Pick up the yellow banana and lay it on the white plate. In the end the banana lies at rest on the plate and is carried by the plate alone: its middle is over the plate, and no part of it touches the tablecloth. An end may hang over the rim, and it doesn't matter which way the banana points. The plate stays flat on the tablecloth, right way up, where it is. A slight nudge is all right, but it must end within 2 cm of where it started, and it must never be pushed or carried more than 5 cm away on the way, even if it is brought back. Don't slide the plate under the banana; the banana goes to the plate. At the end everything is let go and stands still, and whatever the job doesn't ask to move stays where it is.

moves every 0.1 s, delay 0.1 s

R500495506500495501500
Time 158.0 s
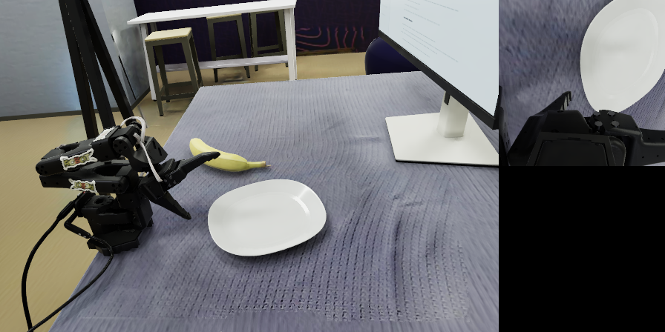C529 R469591375545589496411545502115

R498491513500489503500
R496488529501478507485
R495488543502469512485
R493491552500467516476
R492495555497469517484
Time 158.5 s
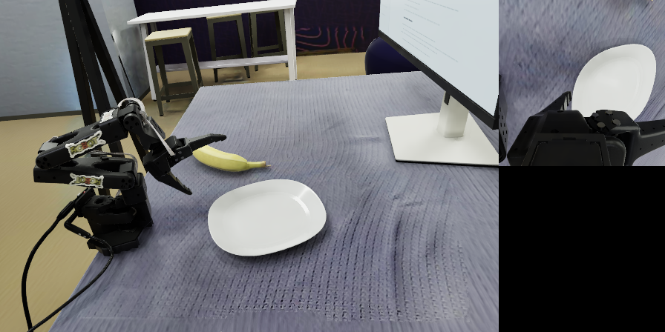C529 R468585391533593514412536467097

R493498556494474516478
R494500555492480513486
R494504555491486512484
R494506554490489510491
R494507548490492508494
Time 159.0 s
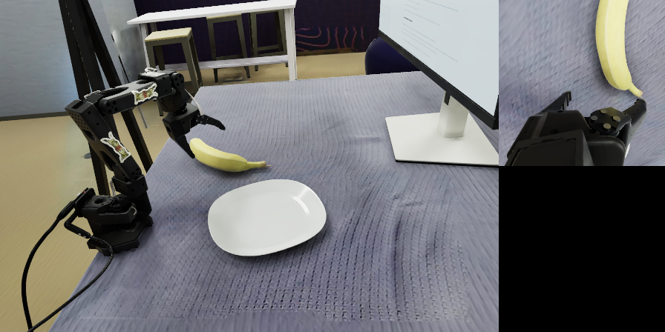C529 R466584421507599510423512437070

R494508543492494505500
R495508528495496503500
R496506517498497501500
R498503507
R498503501
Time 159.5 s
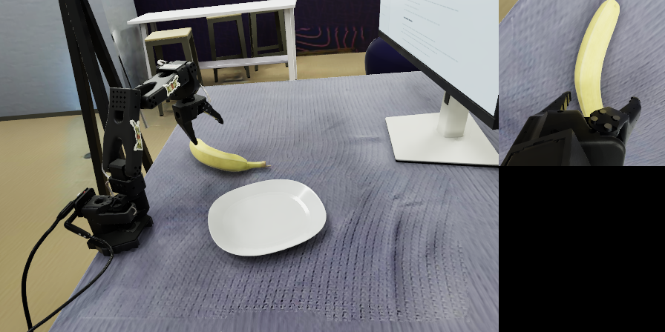C529 R465586434503600506426506432068

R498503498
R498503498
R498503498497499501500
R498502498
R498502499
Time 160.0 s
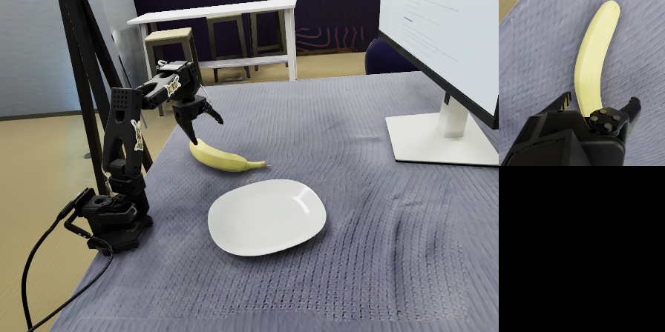C529 R465587434502600505427505432068

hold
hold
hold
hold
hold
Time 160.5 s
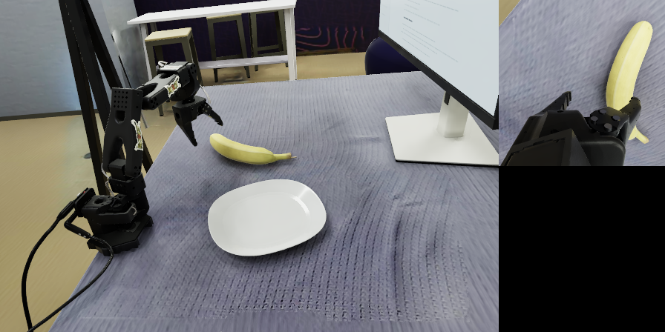C529 R464587434502600503427504432068

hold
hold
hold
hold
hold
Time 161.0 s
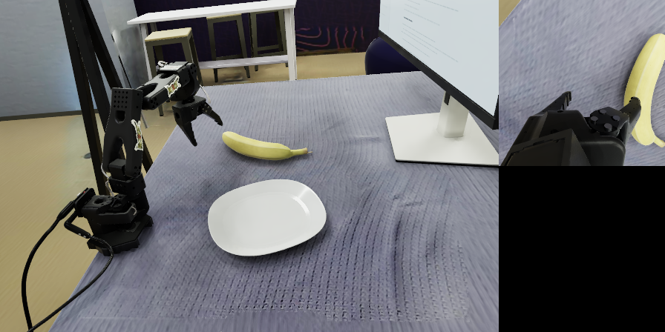C529 R464587434502600503427504432068

R505495501503501499500
R510491502505501497500
R527491503508497494500
R542493504510492491500
R543501505508492491500
R539507505506492491500
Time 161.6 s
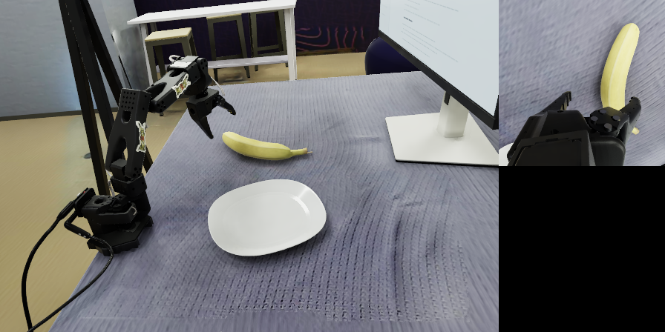C529 R477584436511598516434520427068

R527508503504496494500
R517506502503500496500
R508503501
R504501499
R503499500
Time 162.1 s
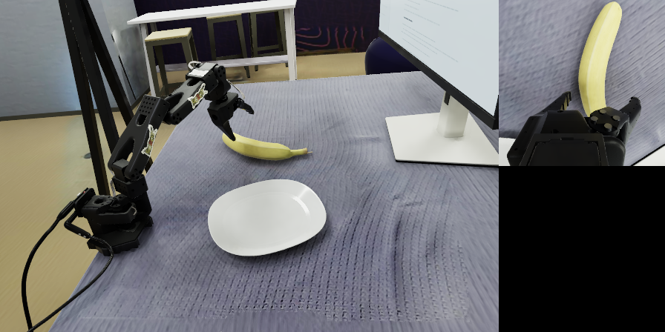C529 R485587438517596520438526426068

R502499500
R502500499
R501500498
hold
hold
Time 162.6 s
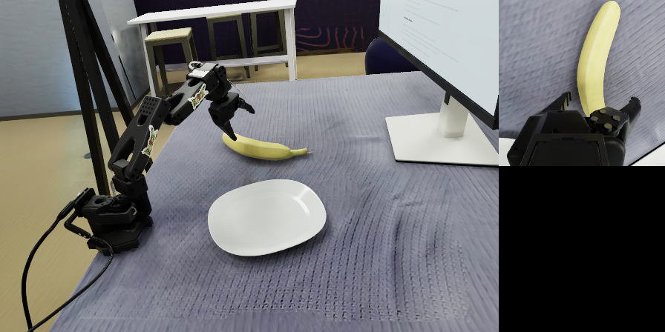C529 R485587437516597520438526426068

hold
hold
R502504501
R503509502499500500500
R502516502
R503521503499500501500
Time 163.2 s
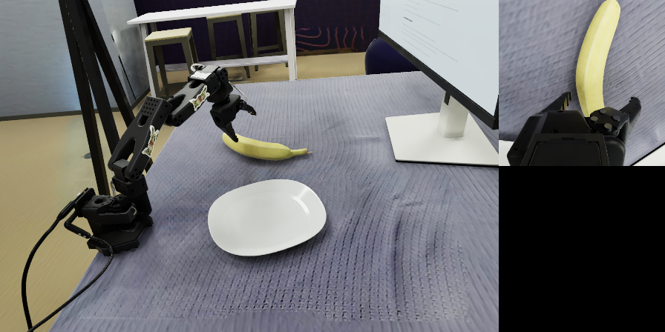C529 R486589438517596521439527426068

R503521503
R502523502
R501516502
R500511501
R502505503501501499480
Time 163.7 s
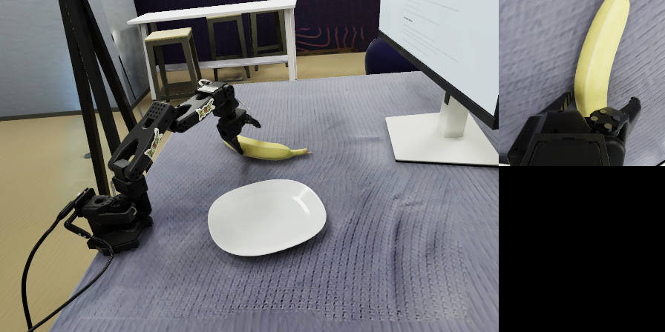C529 R488598440517596520438527426068

R504503505503500498480
R503500504502500498460
R501499502501500499460
R500500501500500500460
R499501500499500501465
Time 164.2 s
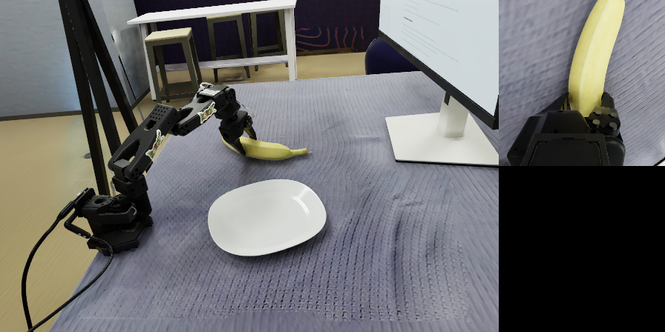C529 R489598441519595523439530427036

R499501500499500501465
R499501499499500501465
R499496499500500500490
R499491499
R500480497501501499490
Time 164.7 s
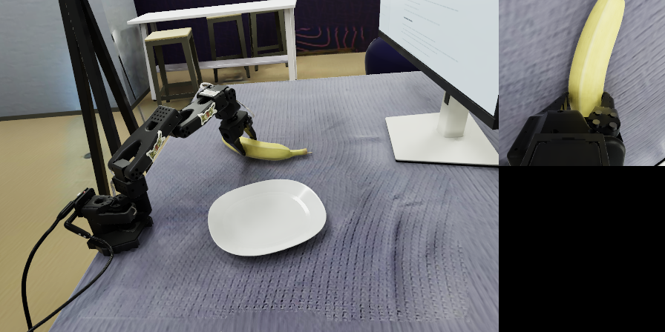C529 R489598441519596523439530426036

R500471495502502498490
R502467493503503497490
R504466492504503496490
R504478495503502497490
R503488500503501497490
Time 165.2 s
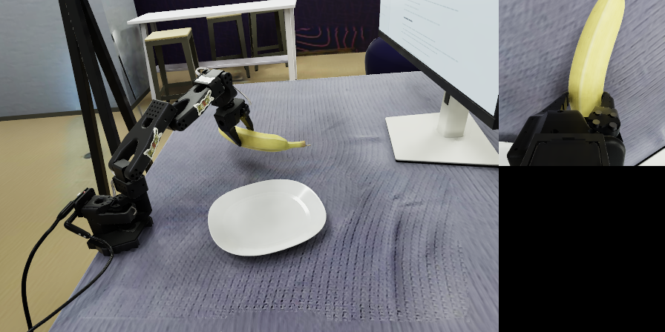C529 R488589436517597519436526428036

R502492502503500498490
R501492502503500498490
R501492502503500498490
R502492502503500498490
R502493502503500498490
R501495502
R500497501
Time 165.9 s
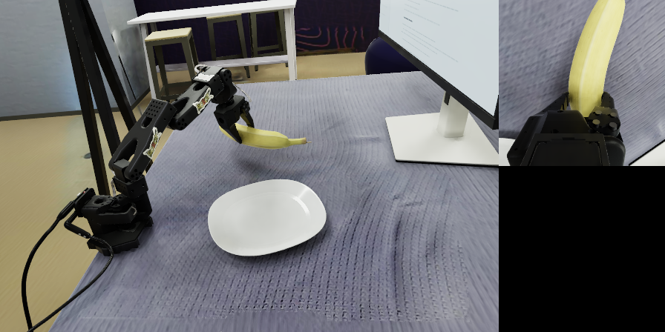C529 R488588437519596521436528428036

R500498500
hold
hold
hold
hold
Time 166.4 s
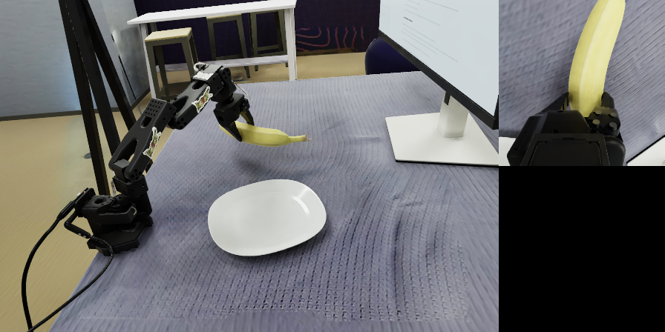C529 R488587437519596521436529428036

hold
hold
hold
hold
hold
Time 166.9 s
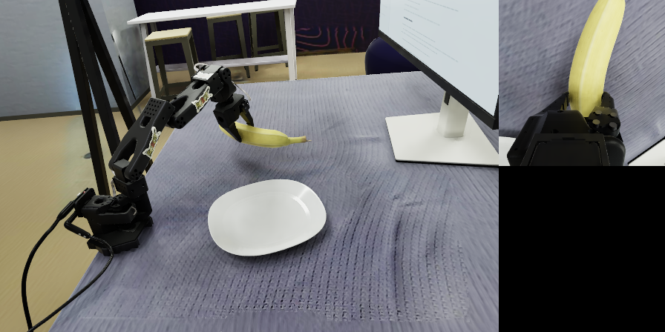C529 R488587437519596521436528428036

hold
hold
R501499492498503502490
R501499484495505505490
R503497471496509504490
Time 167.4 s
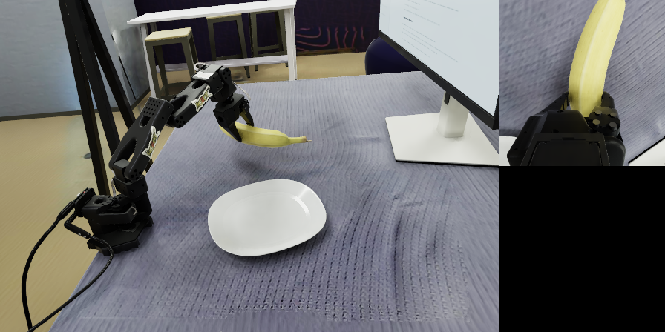C529 R489587434517597519434525429036

R502498473498508502490
R502497461498512502490
R502497448499517502490
R504496441500522501490
R503498441500524500490
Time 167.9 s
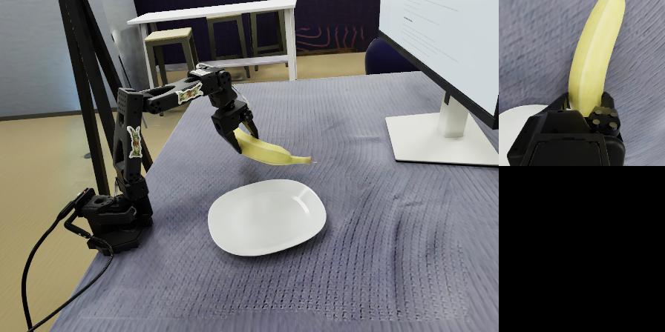C529 R490585415518598512420522444036

R503499441500525500490
R503503441500527501490
R503505442500528501490
R502516454500523501490
R501524466500518501490
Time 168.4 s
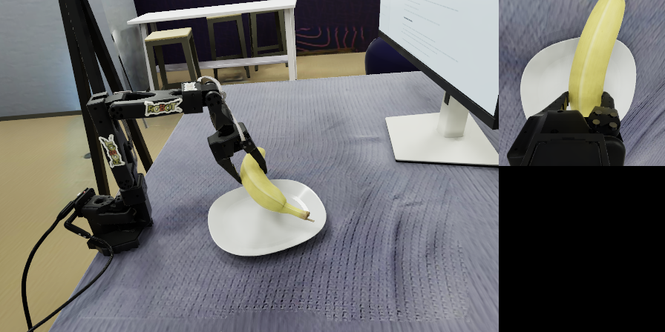C529 R493587383523597502403523490036

R498525482500509502490
R498523493500503502490
R498517499
R498512500
R497509500500500503490
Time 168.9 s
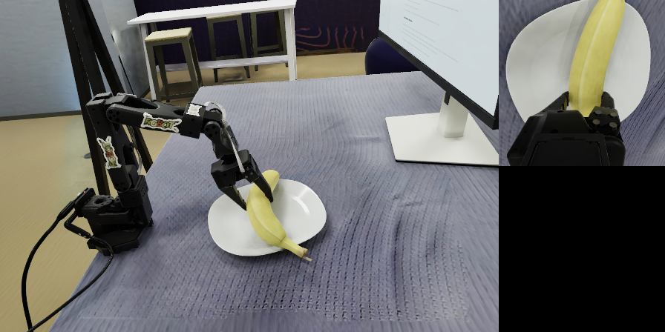C529 R493593379526597500403526498035

R497507500500500503490
R496506500500500504490
R496506500500500504490
R496506500500500504490
R496506500500500504490
R496505500500500503490
R497504500
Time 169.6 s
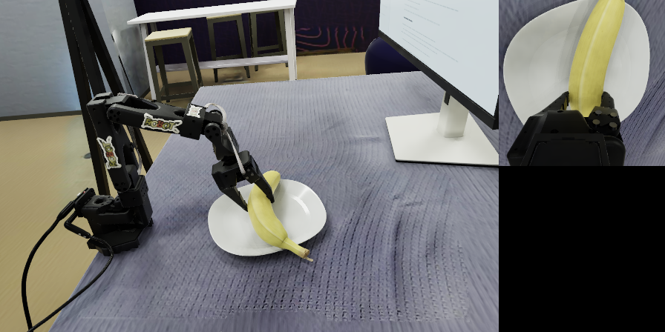C529 R494594379527596500404527498035

R498503500
R498503500
R499502500
R499502500
R499502499
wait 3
R499501500500500501517
R499501500500500501517
R498501500500500501531
R502493500500500496520
R499489500500500496512
